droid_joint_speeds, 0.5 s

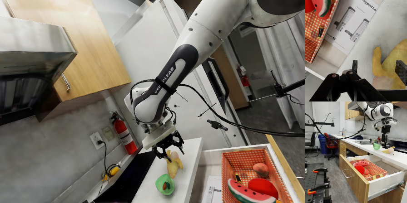R joints 8 40 -2 -76 -7 110 63, 705 49 71, -9 -16 -98, 79 59 -16, 60. Camera 361 455 378, 63 -77 -8, -72 -54 -44

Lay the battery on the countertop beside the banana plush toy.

[-0.29, -0.71, 0.09, -1.14, 0.03, 0.75, -1.39, 0.29]
